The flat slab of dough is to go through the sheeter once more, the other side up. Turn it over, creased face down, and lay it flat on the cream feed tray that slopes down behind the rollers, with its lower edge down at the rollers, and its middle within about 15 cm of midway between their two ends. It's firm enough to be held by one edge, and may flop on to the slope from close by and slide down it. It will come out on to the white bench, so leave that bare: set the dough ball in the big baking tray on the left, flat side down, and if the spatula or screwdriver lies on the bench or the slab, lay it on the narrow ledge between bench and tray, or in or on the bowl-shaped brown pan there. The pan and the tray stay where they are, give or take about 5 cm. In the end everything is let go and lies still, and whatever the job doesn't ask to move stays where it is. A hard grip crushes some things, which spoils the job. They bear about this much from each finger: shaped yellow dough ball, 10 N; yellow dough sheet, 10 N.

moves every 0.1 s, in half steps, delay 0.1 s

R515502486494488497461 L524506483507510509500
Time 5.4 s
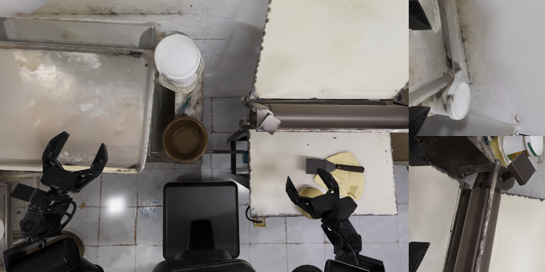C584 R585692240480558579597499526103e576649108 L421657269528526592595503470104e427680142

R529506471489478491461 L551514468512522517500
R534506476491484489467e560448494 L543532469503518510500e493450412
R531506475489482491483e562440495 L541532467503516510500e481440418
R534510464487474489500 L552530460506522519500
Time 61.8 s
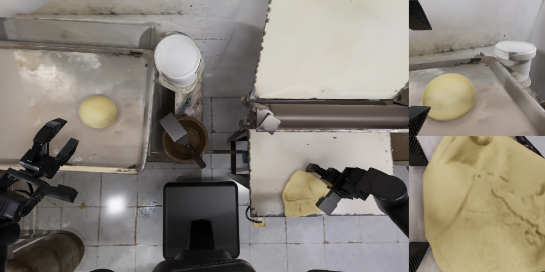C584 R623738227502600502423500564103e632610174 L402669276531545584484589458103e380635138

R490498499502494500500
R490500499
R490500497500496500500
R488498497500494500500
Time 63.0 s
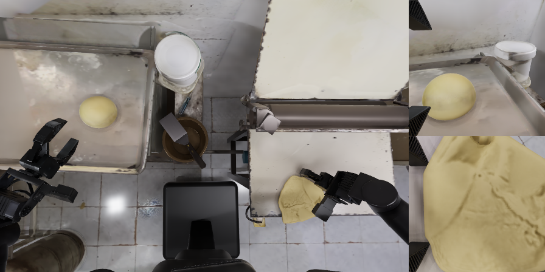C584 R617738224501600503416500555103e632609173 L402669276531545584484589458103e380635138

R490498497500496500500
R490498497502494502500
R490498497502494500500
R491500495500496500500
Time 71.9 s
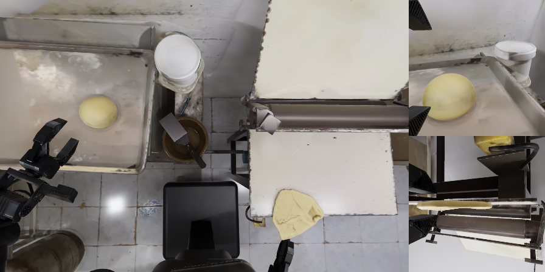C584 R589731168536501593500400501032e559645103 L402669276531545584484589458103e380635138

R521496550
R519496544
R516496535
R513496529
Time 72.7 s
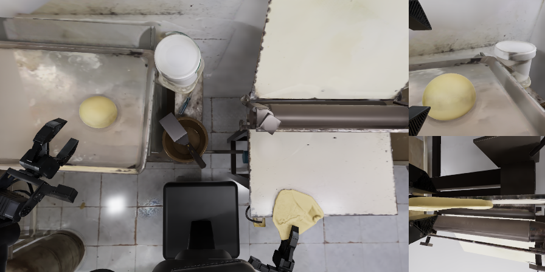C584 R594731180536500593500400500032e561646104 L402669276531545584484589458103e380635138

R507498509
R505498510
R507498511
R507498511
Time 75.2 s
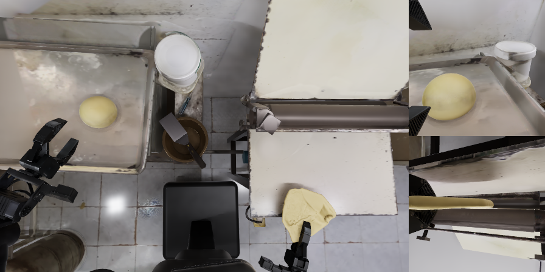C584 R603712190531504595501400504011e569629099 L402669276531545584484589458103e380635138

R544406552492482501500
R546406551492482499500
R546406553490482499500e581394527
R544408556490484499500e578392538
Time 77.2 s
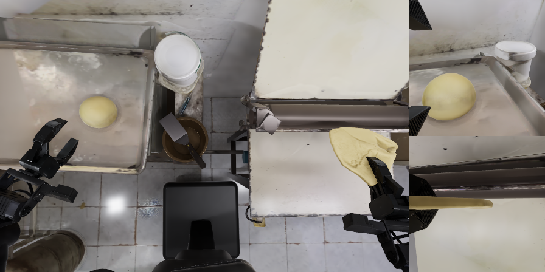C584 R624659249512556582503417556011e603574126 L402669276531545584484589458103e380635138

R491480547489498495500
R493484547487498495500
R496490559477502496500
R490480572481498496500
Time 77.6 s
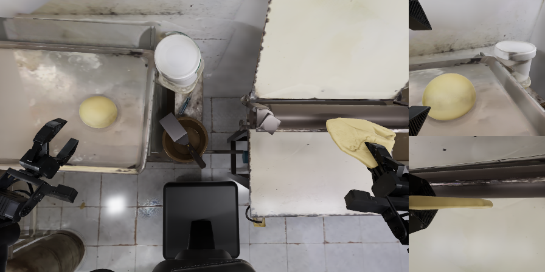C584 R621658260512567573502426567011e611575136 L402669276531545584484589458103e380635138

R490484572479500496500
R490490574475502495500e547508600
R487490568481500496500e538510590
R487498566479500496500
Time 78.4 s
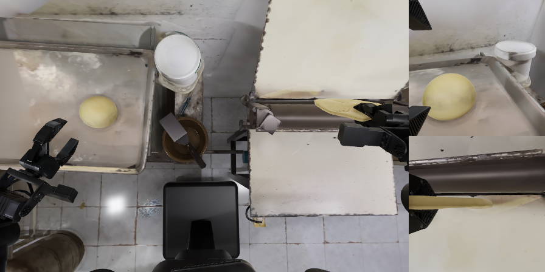C584 R615657285517587546500453589011e626584173 L402669276531545584484589458103e380635138

R487512546482502500500
R491514531486502500500e479474563
R492520539477502496500
R492524559469502493500
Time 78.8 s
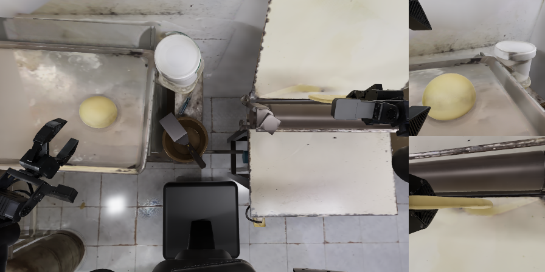C584 R612660293516593533502466594011e623585191 L402669276531545584484589458103e380635138

R493520547475500493500
R494532541473500495500
R495540545465502496500
R498528538477500494500
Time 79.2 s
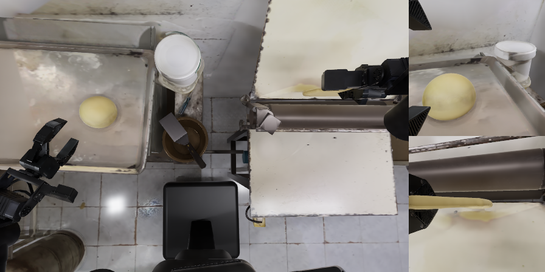C584 R610666302518598512501487599011e611580211 L402669276531545584484589458103e380635138

R498536534477500494500
R497542532470502497500
R497536530477500496500
R500536520483500496500
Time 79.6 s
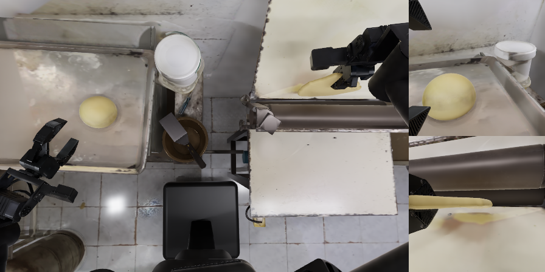C584 R609673309520598496500504600011e599587228 L402669276531545584484589458103e380635138

R501532514484502498500
R500528514486502498500
R501520510492502497500
R501516506494500499500
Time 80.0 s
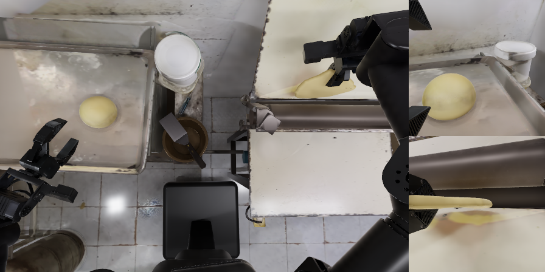C584 R609679311521597487501513599011e591596236 L402669276531545584484589458103e380635138

R500512502494500499500
R502512502
R500510500496500498500
R500506500
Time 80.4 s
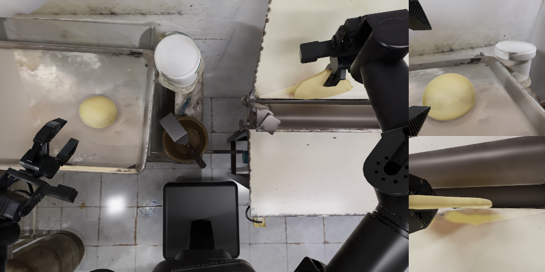C584 R609682312521596484500516599011e588601239 L402669276531545584484589458103e380635138

R500506502496502498500
R502506502e481526512
R502506502496500500500
hold
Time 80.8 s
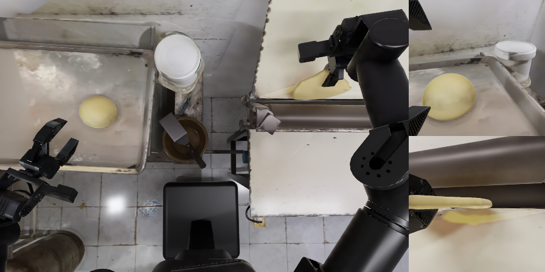C584 R609684312521596482500518598011e586605240 L402669276531545584484589458103e380635138

hold
R500496500
R500494500
R500496500
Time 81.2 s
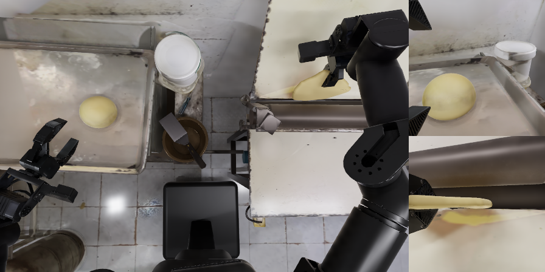C584 R609684312521596482501519598011e585607241 L402669276531545584484589458103e380635138

hold
hold
R500506502
R500514504
R500520500
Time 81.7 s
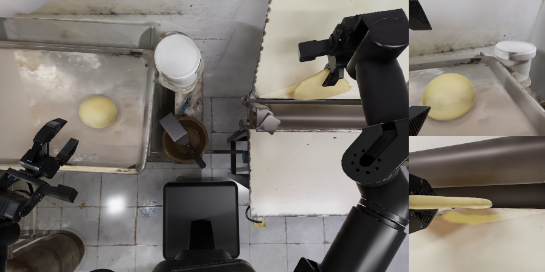C584 R609685313521596482501518598011e584608241 L402669276531545584484589458103e380635138

R498520498
R500518498
R500518496
R500512498500500500530
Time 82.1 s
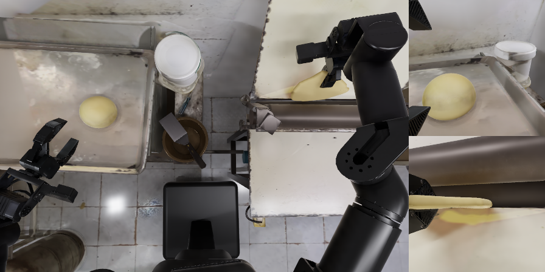C584 R609688312521596481501519598011e584609241 L402669276531545584484589458103e380635138

R500506500502500500530
R500504498500500500523
R501504494498500500509
R502506496
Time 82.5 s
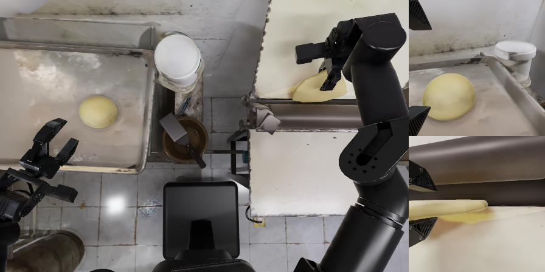C584 R609688313521596482501518598040e584609241 L402669276531545584484589458103e380635138

R502508496
R500506496
R500504498
R498494516510500499500
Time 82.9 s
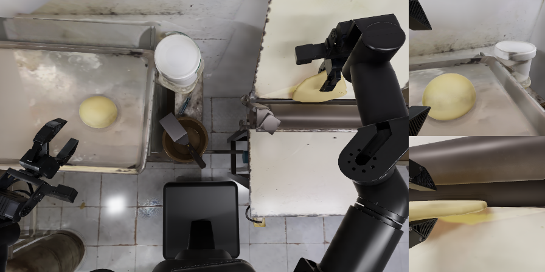C584 R609689312521596482501518598041e585608241 L402669276531545584484589458103e380635138

R496484537520500500500
R495474543524500499500
R497474543526500499500
R494472541526500501500
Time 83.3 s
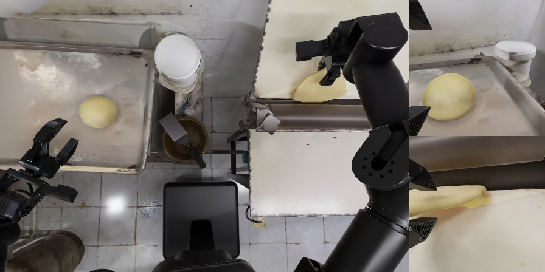C584 R608686321522598498501501600041e588602239 L402669276531545584484589458103e380635138

R496470541526500501500
R495472533526500501500
R495474527528498503500
R496474521531498505500
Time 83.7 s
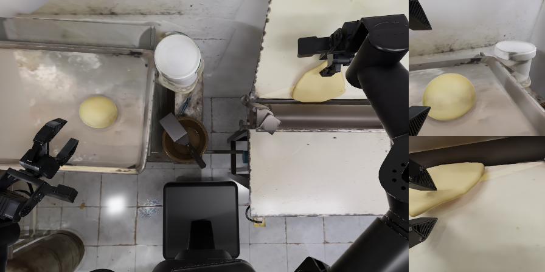C584 R607681329521596519501481598041e594595234 L402669276531545584484589458103e380635138

R498474516533498505500
R497480510533498505528
R496488504533498507528
R496496498531498505521
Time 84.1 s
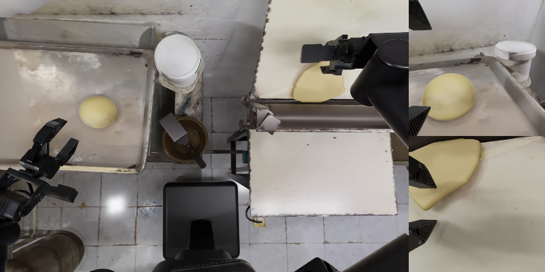C584 R606677332517589542501457590062e604590225 L402669276531545584484589458103e380635138

R497500494529498505508
R495504494529496505500
R499508492529496505500
R497510488529496505500
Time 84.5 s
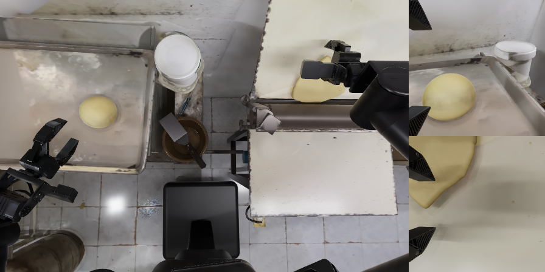C584 R606678332513578562500438578069e613592216 L402669276531545584484589458103e380635138

R497512488531498505500
R497512490527498505500
R497518490523496504500
R500516500514498502500
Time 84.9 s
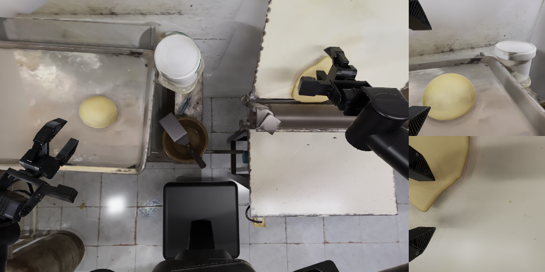C584 R605678331510563577500422563069e619596210 L402669276531545584484589458103e380635138

R500520502
R499512512
R498508516
R499504510
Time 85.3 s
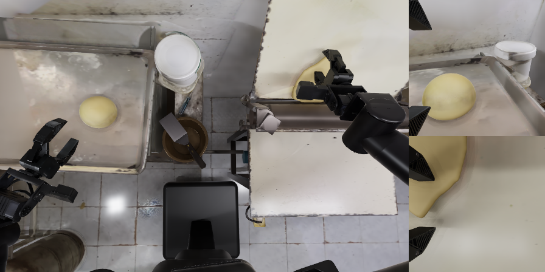C584 R605682333509562578501422562069e620598210 L402669276531545584484589458103e380635138

R499500506
R500482482
R500464462
R500440448
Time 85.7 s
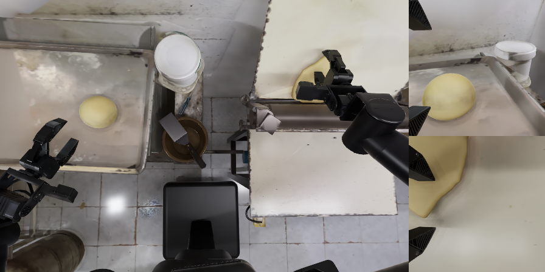C584 R606680329509562578501422563069e622598206 L402669276531545584484589458103e380635138

R498424444
R496412444
R496408446
R495440470
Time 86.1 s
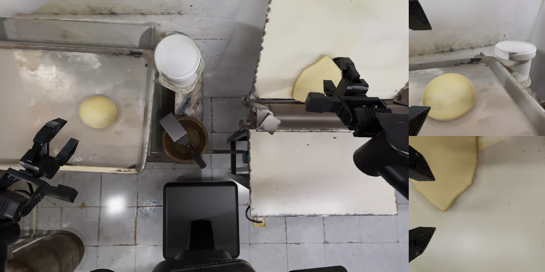C584 R606665316510563577500423564069e627599193 L402669276531545584484589458103e380635138

R496474496e508518483
R500496500e502510496
hold
hold
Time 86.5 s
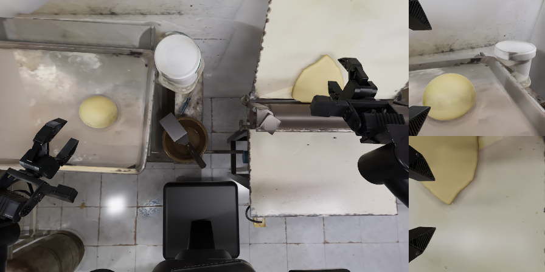C584 R605662315509562578501422562069e629602189 L402669276531545584484589458103e380635138

hold
hold
hold
hold
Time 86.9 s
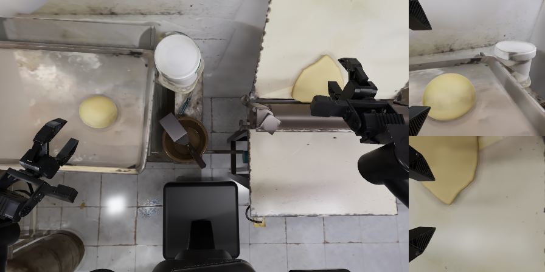C584 R605662315509562578501422562069e629602189 L402669276531545584484589458103e380635138

hold
hold
hold
hold
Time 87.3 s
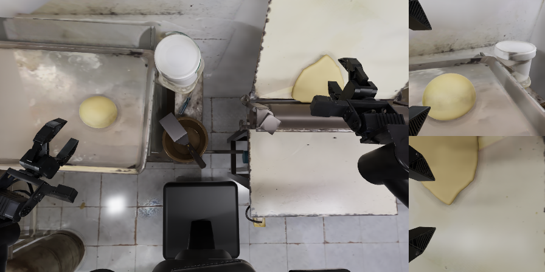C584 R605662315509562578501422562069e629602189 L402669276531545584484589458103e380635138

hold
hold
hold
hold
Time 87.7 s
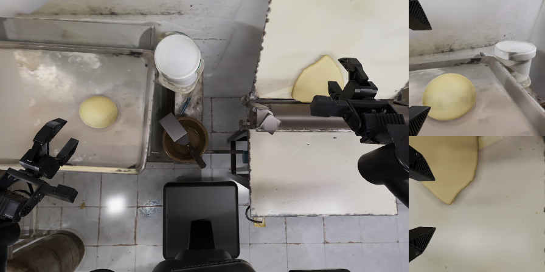C584 R605662315509562578501421562069e629602189 L402669276531545584484589458103e380635138

done
